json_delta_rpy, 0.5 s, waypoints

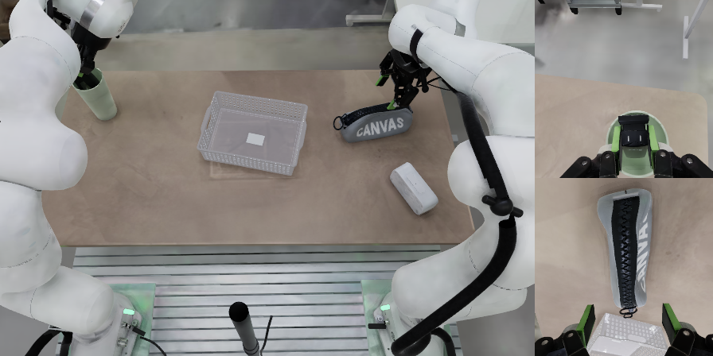R 541 -357 147, -6 26 -96, -97 -24 0, 76. L 600 477 205, -12 61 -79, 98 18 0, 27. Camera -173 -26 1063, 45 0 -89, -1 -100 0

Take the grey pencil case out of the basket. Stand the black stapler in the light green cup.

{"right": {"position": {"x": -1.7, "y": -2.2, "z": 1.5}, "rotation": {"roll": -0.3, "pitch": 0.0, "yaw": 0.0}}, "left": {"position": {"x": 1.2, "y": 0.7, "z": -34.7}, "rotation": {"roll": 0.0, "pitch": -0.2, "yaw": 0.2}, "grip": 0.00}}
